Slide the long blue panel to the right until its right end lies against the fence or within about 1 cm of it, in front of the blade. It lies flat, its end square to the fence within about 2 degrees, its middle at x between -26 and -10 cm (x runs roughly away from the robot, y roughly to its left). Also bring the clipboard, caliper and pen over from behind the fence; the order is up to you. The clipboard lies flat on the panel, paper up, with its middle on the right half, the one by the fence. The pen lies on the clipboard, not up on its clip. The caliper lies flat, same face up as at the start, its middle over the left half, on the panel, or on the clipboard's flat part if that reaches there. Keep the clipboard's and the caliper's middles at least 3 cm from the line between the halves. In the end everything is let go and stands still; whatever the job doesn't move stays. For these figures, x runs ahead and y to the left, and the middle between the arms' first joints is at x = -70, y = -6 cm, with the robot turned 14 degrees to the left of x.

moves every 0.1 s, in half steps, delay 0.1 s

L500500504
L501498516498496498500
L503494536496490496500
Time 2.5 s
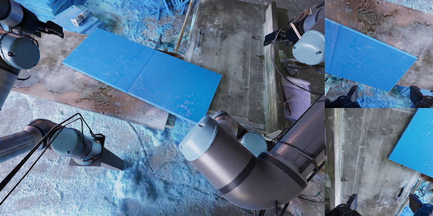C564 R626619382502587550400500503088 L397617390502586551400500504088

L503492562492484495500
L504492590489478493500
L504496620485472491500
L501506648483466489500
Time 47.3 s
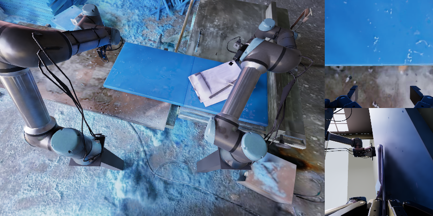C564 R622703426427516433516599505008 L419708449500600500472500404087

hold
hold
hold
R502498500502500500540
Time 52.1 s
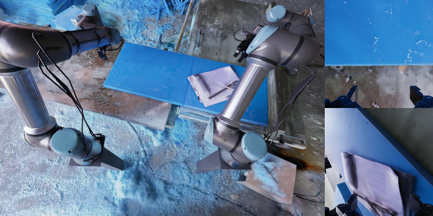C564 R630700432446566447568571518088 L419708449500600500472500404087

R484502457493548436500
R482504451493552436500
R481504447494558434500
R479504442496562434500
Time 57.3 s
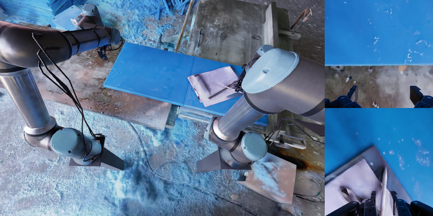C564 R629713386500600500476500403027 L419708449500600500472500404087

R502512498500504500500
R502510498
R502510498498504500500
R502510498
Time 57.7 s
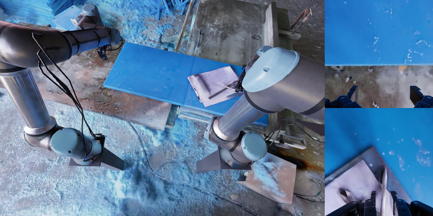C564 R629714386500600500474500403027 L419708449500600500472500404087

R502510498498504500500
R502510498
R502510498500504500500
R502510498
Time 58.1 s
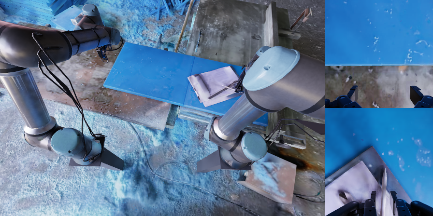C564 R629715386500600500473500404027 L419708449500600500472500404087

R502510498
R500508498
R500506498
R500504498
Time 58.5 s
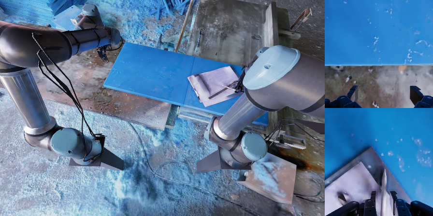C564 R629716385500600500472500404027 L419708449500600500472500404087

hold
hold
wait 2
R500502500500502500474
R500502500500502500474
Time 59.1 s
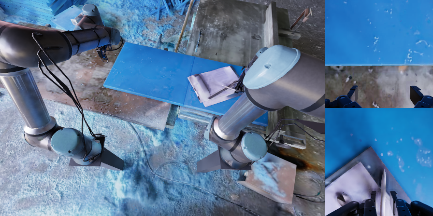C564 R629716385500600500472500404027 L419708449500600500472500404087

R500500500500502500474
hold
R500500502500500500482
R500500500500500500491
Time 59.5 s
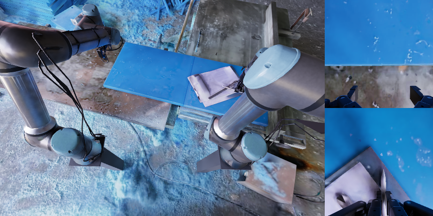C564 R629716385500600500471500404009 L419708449500600500472500404087

R500500500500500500491
R500500500500500500492
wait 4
R500488500
R500476500
R500464500
R500458502
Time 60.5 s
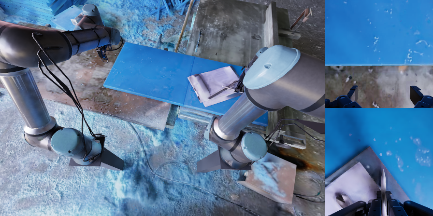C564 R629716385499600500471500404009 L419708449500600500472500404087

R500466502
R500476502
R500484502
R500490502
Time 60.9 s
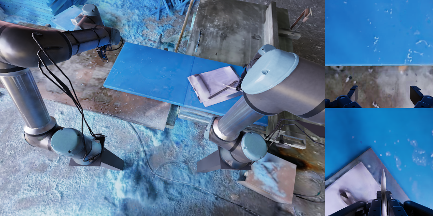C564 R629712385499600500471500404009 L419708449500600500472500404087

R500494502
hold
hold
hold
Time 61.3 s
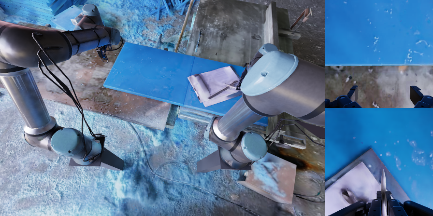C564 R629710385500600500471500404009 L419708449500600500472500404087

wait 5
R500504498
hold
hold
hold
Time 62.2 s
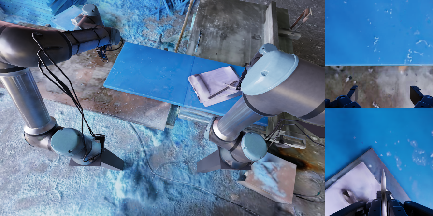C564 R629711385500600500471500404009 L419708449500600500472500404087

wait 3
R495498510500490500492
R490498521500478500492
R485498531500468500492
R479498540500462500492
R478498544500458500492
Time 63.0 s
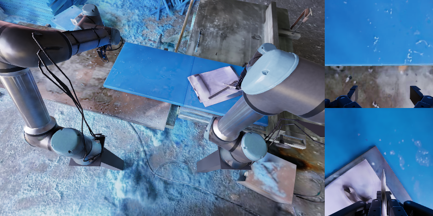C564 R629711387500600500478500403009 L419708449500600500472500404087

R476498544500458500492
R476498546500456500492
R476498546500456500492
R476500546500456500492
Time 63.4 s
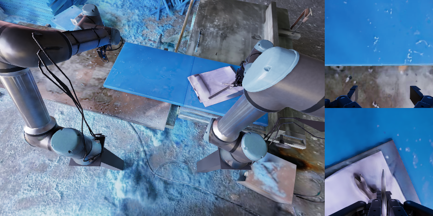C564 R626711392500600500495500400009 L419708449500600500472500404087

R483500536500466500492
R483500536500466500492
R481498536500466500492
R481498538500464500492
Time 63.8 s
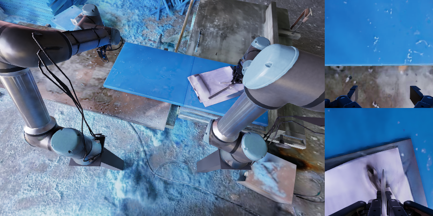C564 R624711397500600500511500401009 L419708449500600500472500404087

R483498532500470500492
R483500532500470500492
R484500529500472500492
R484500529500472500492
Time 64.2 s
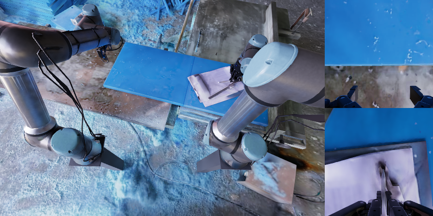C564 R622711401500600500524500403009 L419708449500600500472500404087

R484500527500474500492
R486500525500476500492
R488504523500480500492
R490508519500482500492
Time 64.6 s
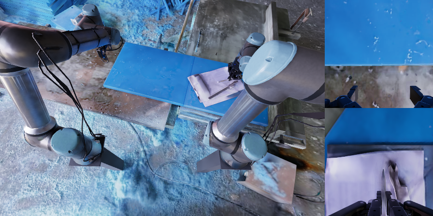C564 R620711404500600500536500407009 L419708449500600500472500404087

R491510517500486500492
R493512515502488500492
R493510513502490500492
R495510510502490500492
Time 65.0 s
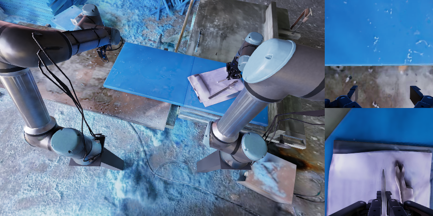C564 R619712406500600499541500409009 L419708449500600500472500404087

R495510510500492500492
R495510508500492500492
R495508508500494500492
R497506508500494500492
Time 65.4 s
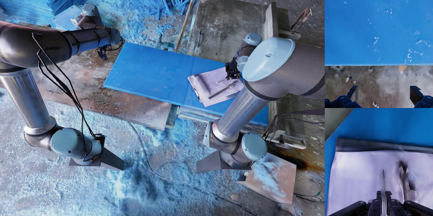C564 R618714407500600500544500410009 L419708449500600500472500404087

R497506508
R497506508500494500492
R497506506
R497506506
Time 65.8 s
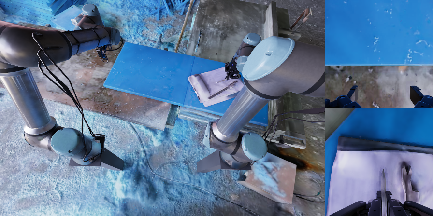C564 R618714407499600500546500411009 L419708449500600500472500404087

R497506506500496498492
R497506506500496498492
R497504508500494498492
R497504508
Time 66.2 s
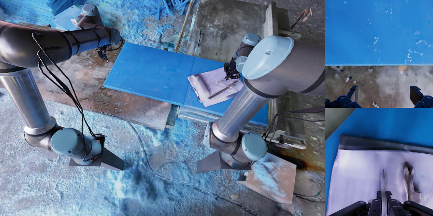C564 R618715408500600499547499412009 L419708449500600500472500404087

R497504508
R497504506502496500492
R498502504
hold
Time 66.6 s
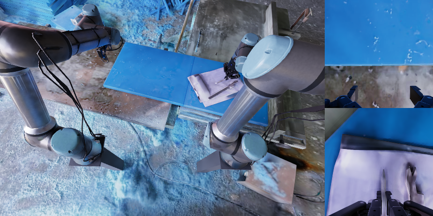C564 R618716409500600499549499413009 L419708449500600500472500404087

hold
hold
R498500500500500500537
R498500500500500500537
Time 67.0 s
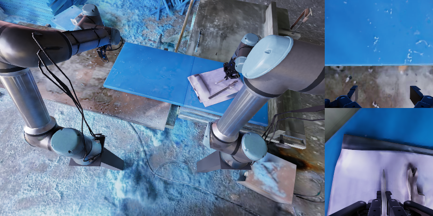C564 R618716409500600500549500413009 L419708449500600500472500404087

R498500500500500500537
R500500500500500500537
R500500500500500500532
R500500500500500500516
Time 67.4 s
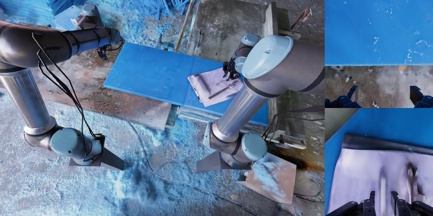C564 R617716409500600500549500413038 L419708449500600500472500404087

hold
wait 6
R500488500
R500476500
R500464500
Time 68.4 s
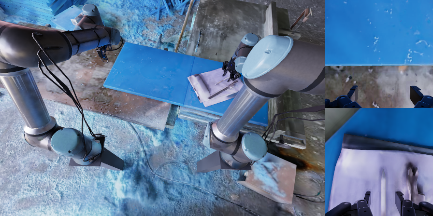C564 R617716409500600500549500413046 L419708449500600500472500404087

R500454502
R500450502
R500452502
R502462502
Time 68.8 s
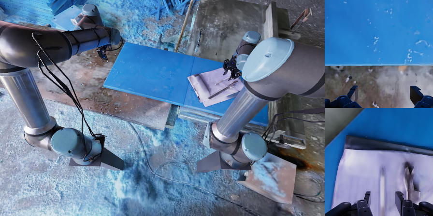C564 R617712408500600500549500413046 L419708449500600500472500404087

R502474502
R502484502
R502490502
R502494502
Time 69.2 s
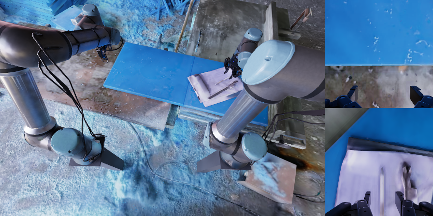C564 R617708408500600500549500413046 L419708449500600500472500404087

R502494502
R502496502
hold
hold
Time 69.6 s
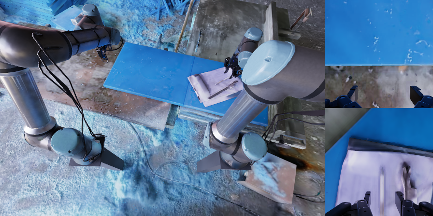C564 R617708409500600500549500413046 L419708449500600500472500404087

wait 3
R501504490
R504506478500498500500
R507508467500496500500
R509512459
R510512455498494500500
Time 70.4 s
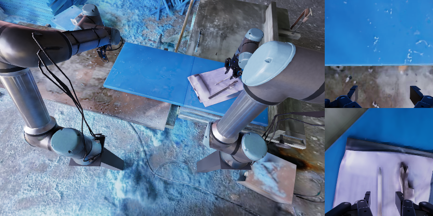C564 R618708407500600500550500413046 L419708449500600500472500404087

R510512455
R510512457
R509510461500496500500
R507514467
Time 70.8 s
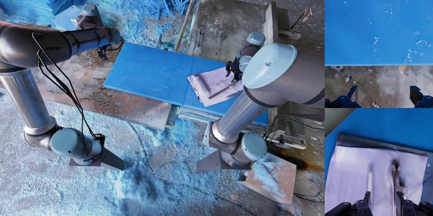C564 R619709402500600500552500414046 L419708449500600500472500404087

R506516473
R506518477500496500500
R504518482
R505518484
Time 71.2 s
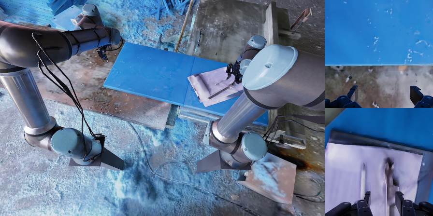C564 R620711398500600500553500415046 L419708449500600500472500404087

R503518484
R503516486
R501516486
R501514488
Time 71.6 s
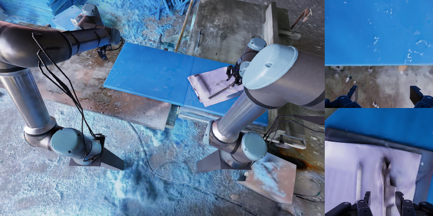C564 R621713397500600500554500416046 L419708449500600500472500404087

R501514488
R501512490
R501512490
R501510492
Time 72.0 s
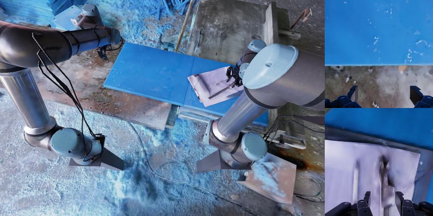C564 R621714395500600500554500416046 L419708449500600500472500404087

R501510492500498500500
R499510492
R499510492
R499510492
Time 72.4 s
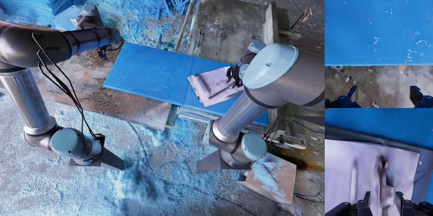C564 R621715395500600500554500416046 L419708449500600500472500404087

R499510492
R501510492
R501510492
R501510492
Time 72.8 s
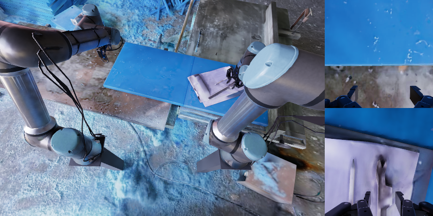C564 R621715394500600500554500416046 L419708449500600500472500404087

R499510492
R499510494
R500508496
R500506496
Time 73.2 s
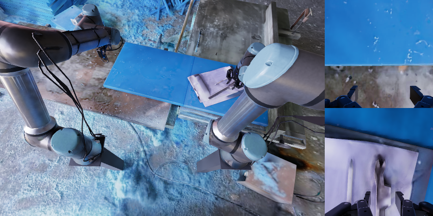C564 R622716394500600501554500416046 L419708449500600500472500404087

R500506496
R498504496
R498504498
hold
hold
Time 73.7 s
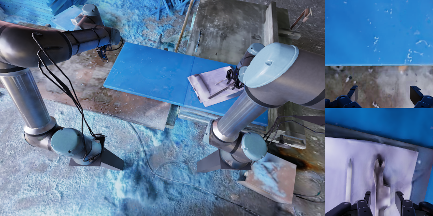C564 R622717393500600500554500416046 L419708449500600500472500404087

hold
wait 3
R500498500500498500460
R500498500500498500460
R500498500500498500460
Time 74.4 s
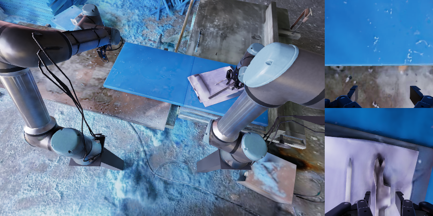C564 R621717393500600500554500416046 L419708449500600500472500404087

R500500500
R502498500500500500463
R502500500500500500472
R502500500500500500472
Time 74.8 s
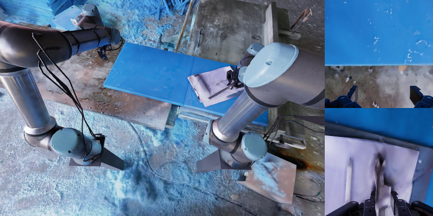C564 R621717393500600500555500417028 L419708449500600500472500404087

R502500500500500500472
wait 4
R500488502
R500476502
R498464500
R498456500
R498452500
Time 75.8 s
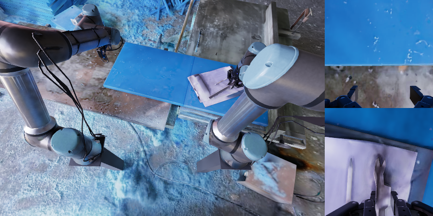C564 R622714393500600500555500417028 L419708449500600500472500404087

R498452500
R498464500
R498476500
R498486500
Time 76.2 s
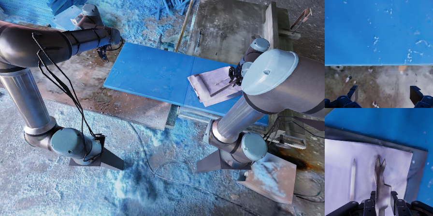C564 R622709393500600500555500416028 L419708449500600500472500404087

R498494500
hold
hold
hold
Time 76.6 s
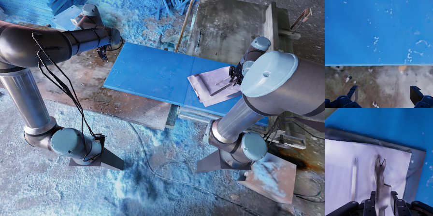C564 R622708393500600500555500417028 L419708449500600500472500404087

R489502513500498500490
R458498548500490500490
R406498598500480500490
R336500647500468500490
R258508679500456500490
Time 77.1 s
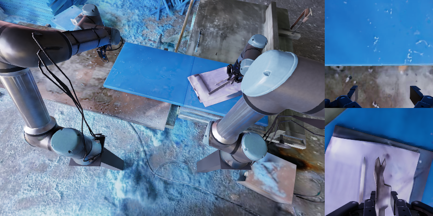C564 R617707399500600500558500419028 L419708449500600500472500404087

R290510646500462500490
R235520645498458500490
R298520598498470500490
R247528594498464500490
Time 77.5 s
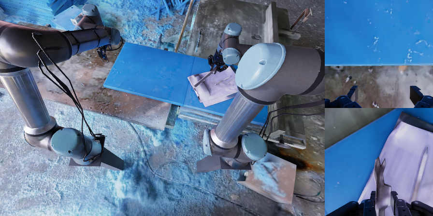C564 R590708418500600500571500429028 L419708449500600500472500404087

R307526563498474500490
R266532556500470500490
R259538541500470500490
R282536529500474500490
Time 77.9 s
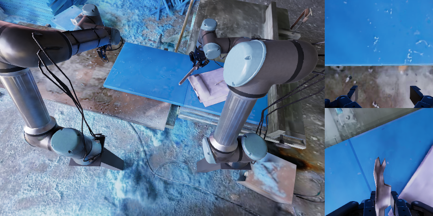C564 R560711428500600500580500440028 L419708449500600500472500404087

R339528516500480500490
R398520507500488500490
R446514503498494500490
R474510500
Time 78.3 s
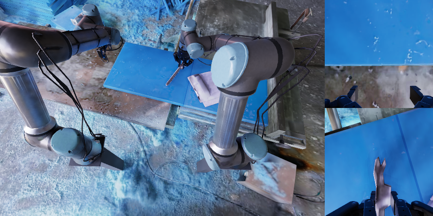C564 R541713430500600500585500447028 L419708449500600500472500404087

R490508501
R496506500
R500504500
hold
